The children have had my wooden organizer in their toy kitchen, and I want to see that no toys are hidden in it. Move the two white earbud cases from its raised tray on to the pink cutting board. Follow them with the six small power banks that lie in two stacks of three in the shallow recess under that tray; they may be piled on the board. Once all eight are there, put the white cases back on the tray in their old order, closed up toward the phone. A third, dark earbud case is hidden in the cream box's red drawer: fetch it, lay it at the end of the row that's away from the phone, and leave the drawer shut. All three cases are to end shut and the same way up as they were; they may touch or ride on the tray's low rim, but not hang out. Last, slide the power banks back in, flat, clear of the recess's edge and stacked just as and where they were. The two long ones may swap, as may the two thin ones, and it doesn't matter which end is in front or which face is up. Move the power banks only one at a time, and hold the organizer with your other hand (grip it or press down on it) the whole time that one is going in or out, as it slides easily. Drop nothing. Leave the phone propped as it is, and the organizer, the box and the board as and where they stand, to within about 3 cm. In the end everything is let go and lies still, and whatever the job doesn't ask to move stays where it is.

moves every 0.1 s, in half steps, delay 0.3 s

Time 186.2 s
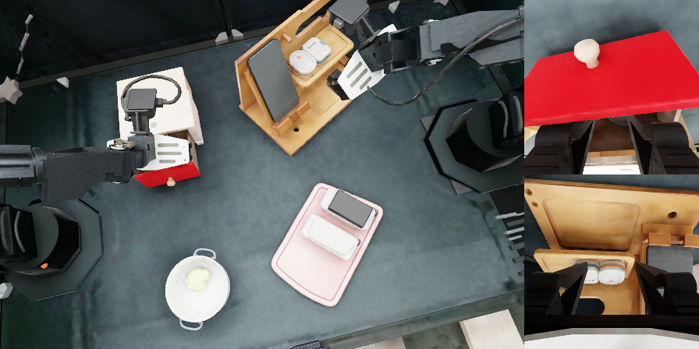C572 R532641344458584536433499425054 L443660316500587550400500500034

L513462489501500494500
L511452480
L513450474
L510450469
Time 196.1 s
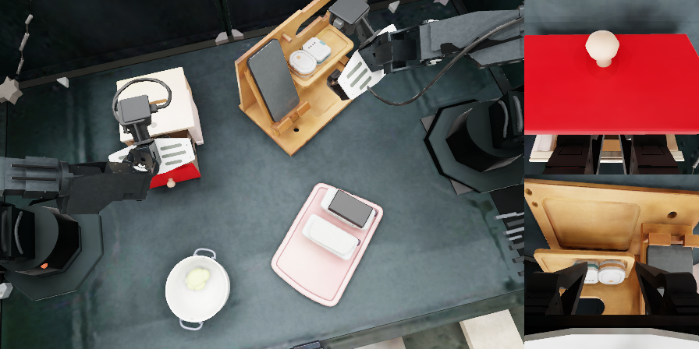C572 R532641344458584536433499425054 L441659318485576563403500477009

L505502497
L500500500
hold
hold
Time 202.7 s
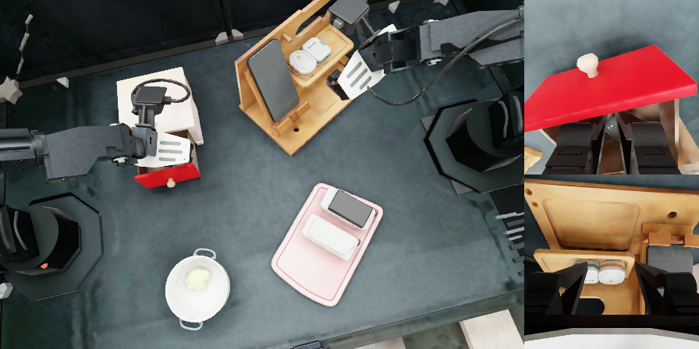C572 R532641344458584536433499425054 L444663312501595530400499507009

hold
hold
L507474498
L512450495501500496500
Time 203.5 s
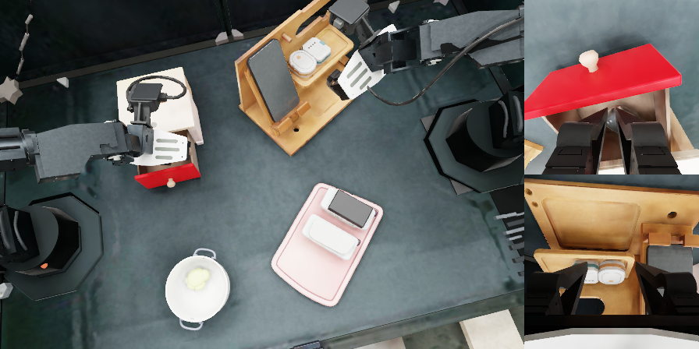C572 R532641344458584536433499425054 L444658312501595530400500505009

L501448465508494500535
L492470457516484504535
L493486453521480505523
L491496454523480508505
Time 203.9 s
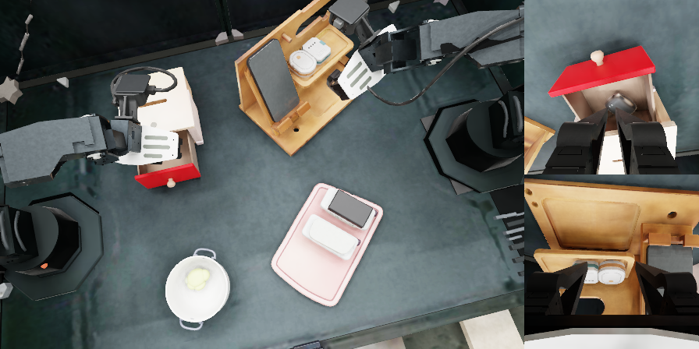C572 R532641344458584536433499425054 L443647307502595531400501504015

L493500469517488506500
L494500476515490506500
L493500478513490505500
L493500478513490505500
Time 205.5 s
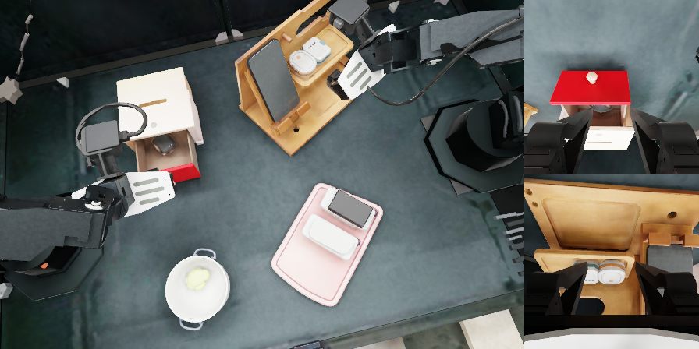C572 R532641344458584536433499425054 L440643292488585552403500477043

hold
hold
hold
hold
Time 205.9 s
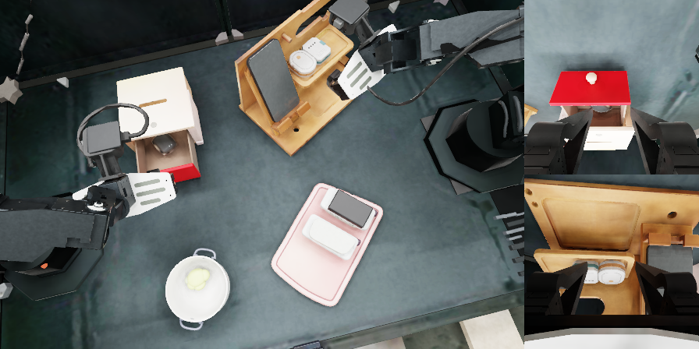C572 R532641344458584536433499425054 L440643292487584552403499477043

hold
L499510520509500506505
L495518542518502511505
L500524564527502515500
L503526579535500517500
L498520557524498512500
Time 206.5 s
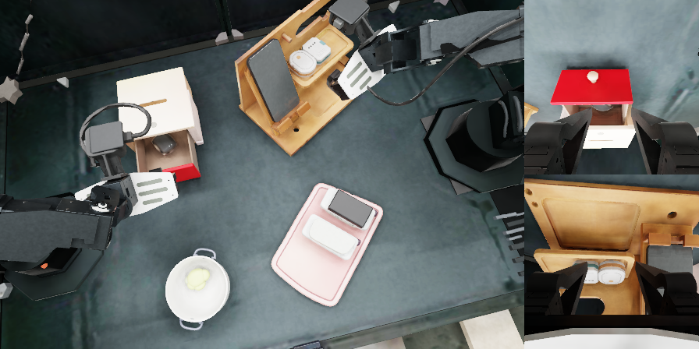C572 R532641344458584536433499425054 L441644293486582555403499478046

L494524554520500511500
L493528560520500511500
L490522547515500508500
L484524539507500506500
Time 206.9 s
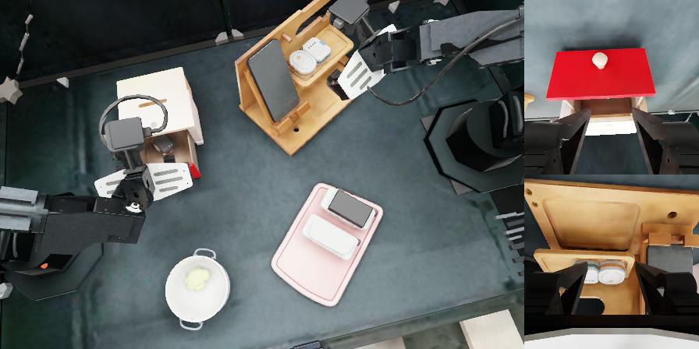C572 R532641344458584536433499425054 L443647304481571568403495478048

L481530534
L480526528
L485520527500498502500
L489520526498498500500
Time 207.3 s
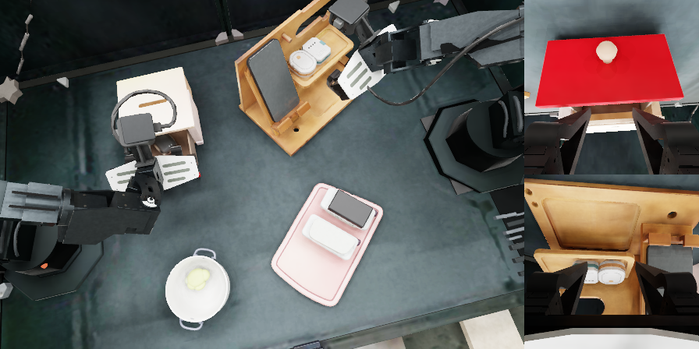C572 R532641344458584536433499425054 L444651311480565574403494478048

L489520528
L487514519
L484514514
L484514514
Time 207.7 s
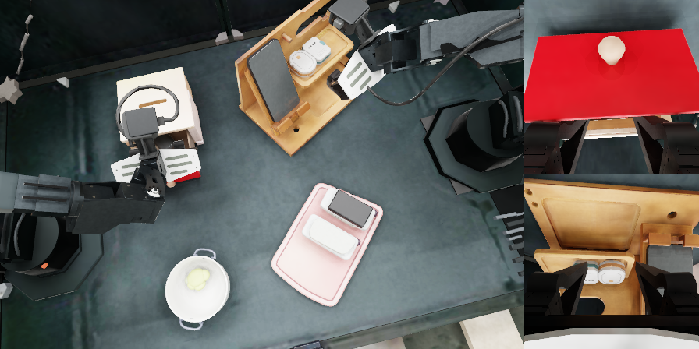C572 R532641344458584536433499425054 L444654315480565574402495478048

L481516516
L479516517
L481514516
L482512512
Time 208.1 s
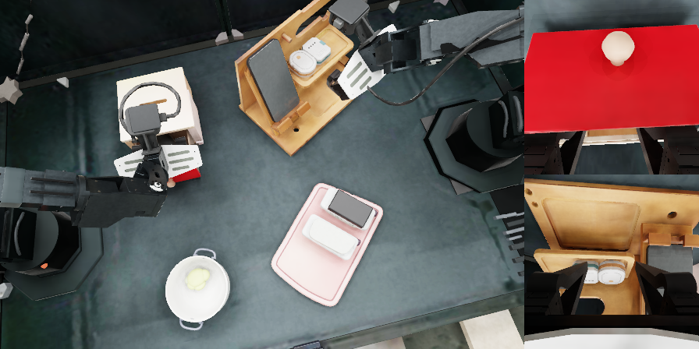C572 R532641344458584536433499425054 L444656318481565573402495478048

L483508508
L483508504
L483506502
L483506502
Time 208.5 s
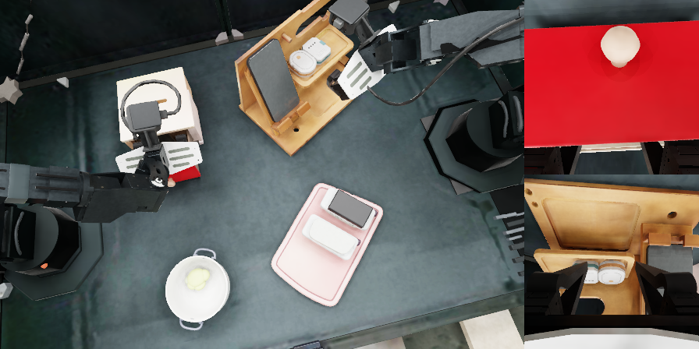C572 R532641344458584536433499425054 L443657320481565574402496478048

L485506502
L487504501
L487506501
L488504499
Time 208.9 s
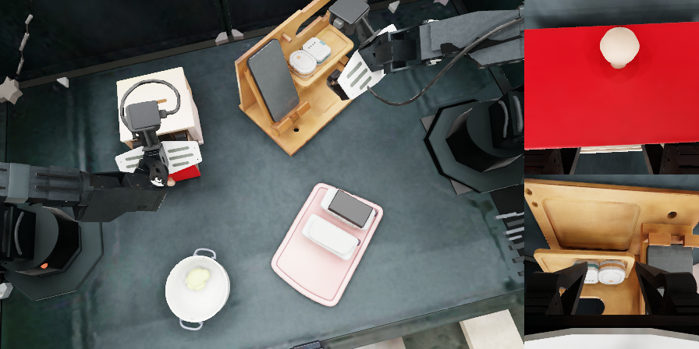C572 R532641344458584536433499425054 L443657320481565574403496478048

L488504499
L488504499
L490502498
L491500496
L491500494
L493498494
L493498494
L493498494
L497498497
L497498497
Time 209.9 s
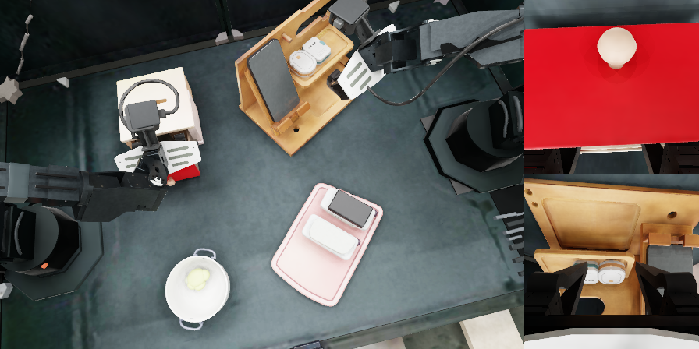C572 R532641344458584536433499425054 L442657320480565573403496477048

L499498498
L499496498
L500496498
hold
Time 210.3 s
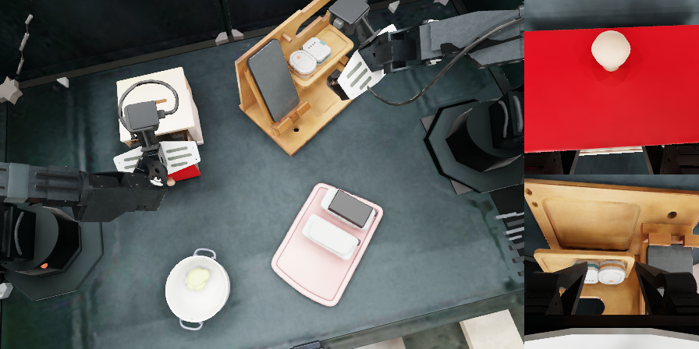C572 R532641344458584536433499425054 L442657320479565573403495477048

hold
hold
hold
hold
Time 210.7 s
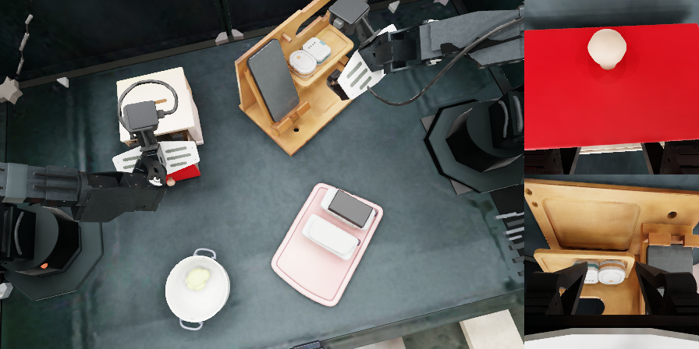C572 R532641344458584536433499425054 L441657320479565573403494477048

L500504502498500500500
L497510503
L497512505496500499500
L498512508496498499500
L496514509494498499500
L495514511492496500500
L495514511492496498500
L496512509493496496500
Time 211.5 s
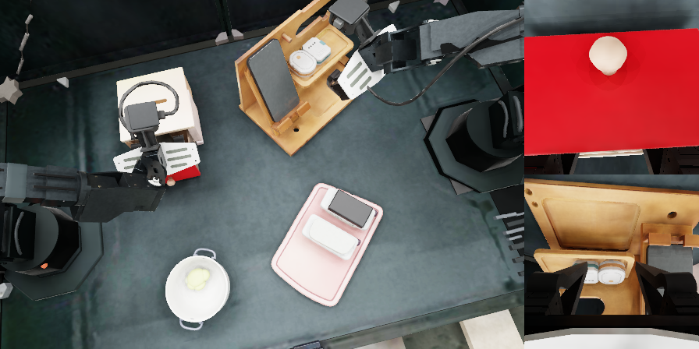C572 R532641344458584536433499425054 L442658320480567572403495478048

L498512508491498494500
L498514508491498494500
L498514508491498494500
L498512508492498492500
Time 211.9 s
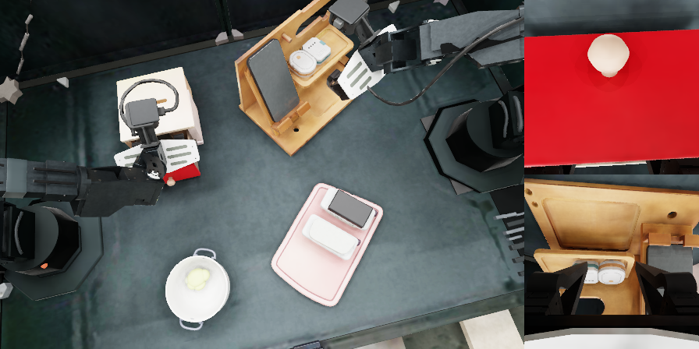C572 R532641344458584536433499425054 L442660320481570569403495478048

L496512507494498492500
L496512507494496492500
L496510507495498495500
L497506505
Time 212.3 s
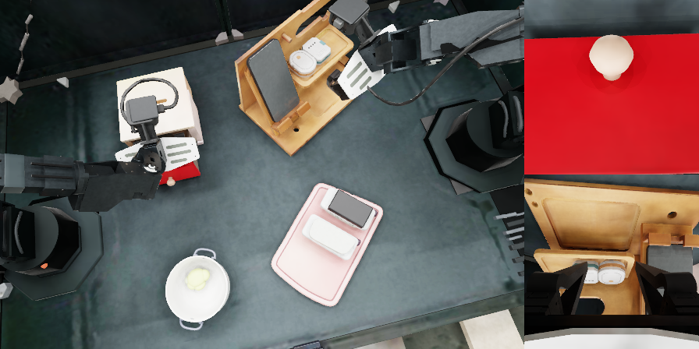C572 R532641344458584536433499425054 L442662321484574566402498478048

L497502505
L497500505
L497500505
L497502505
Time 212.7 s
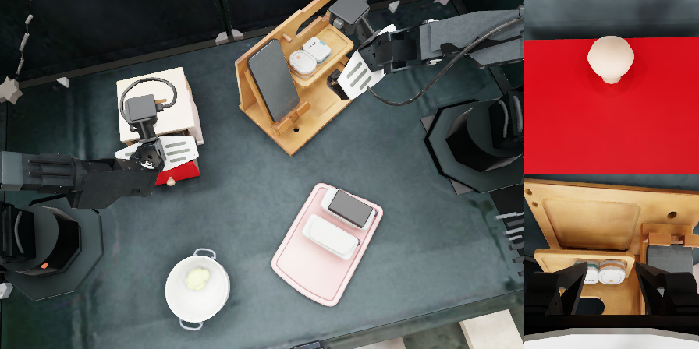C572 R532641344458584536433499425054 L442663321486576564402500479048

L497502503
hold
hold
hold
hold
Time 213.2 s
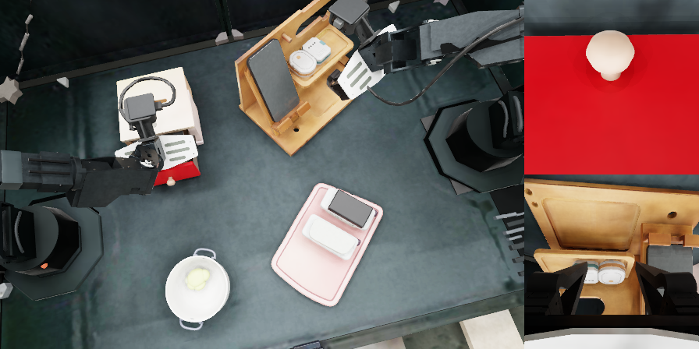C572 R532641344458584536433499425054 L441663322486576564402500478048

L500500502502498500500
L501500502504498501500
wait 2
L502500500504500501481
L504498501504500501480
L502498500502502500482
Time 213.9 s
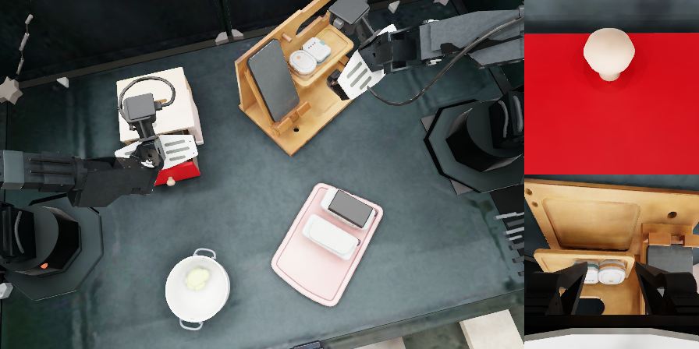C572 R532641344458584536433499425054 L441664322485575564403500477048

L502498500500500500482
L502500500500500500482
hold
hold
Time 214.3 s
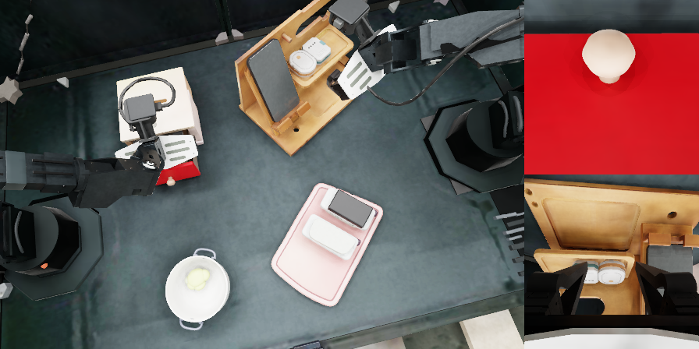C572 R532641344458584536433499425054 L441664322484574565403500477047

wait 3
L503494495
L504490491500502498490
L505486487
L508484484500504498490
L507480479500506498490
L508476475500508498490
L507474473500508500490
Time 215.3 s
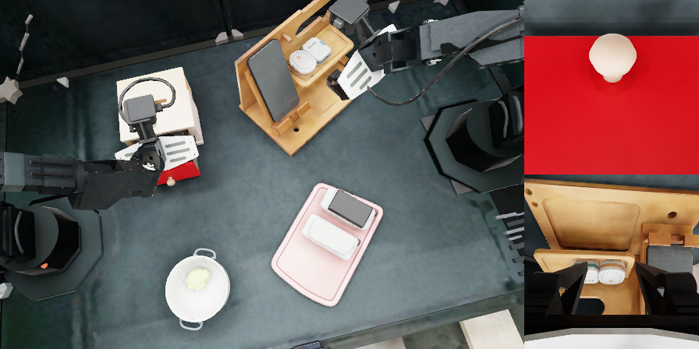C572 R532641344458584536433499425054 L442663321484574565403500477047

L505476470498508500490
L506472468498510500490
L506470467500510500490
L507472465500510500490
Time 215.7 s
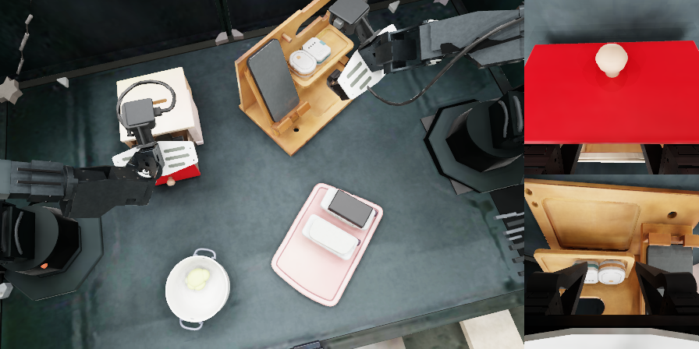C572 R532641344458584536433499425054 L443659317487574566402501480047

L509476465500512500490
L505484479500508500490
L501492490
L497498497
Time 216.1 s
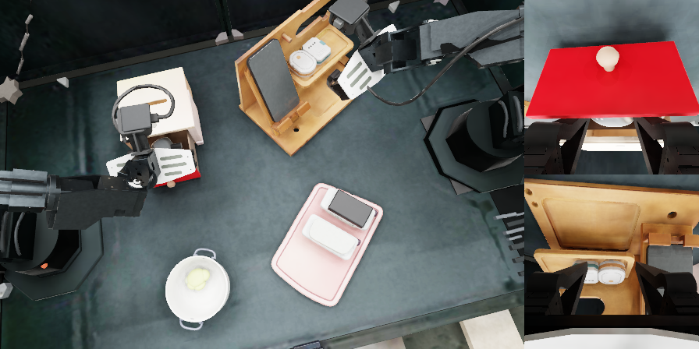C572 R532641344458584536433499425054 L444655312491574566401501486047

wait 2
L500474494
L501450490
L513432483
L521428474499504498490
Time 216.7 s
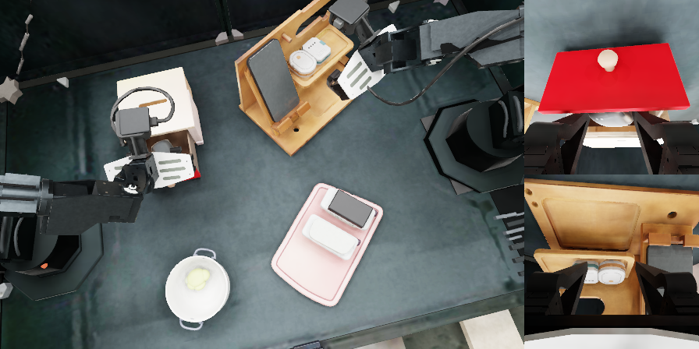C572 R532641344458584536433499425054 L445653310492574566401500488047

L535448468499518498490
L543470461499530498490
L555488456500536500490
L561496454500538500490
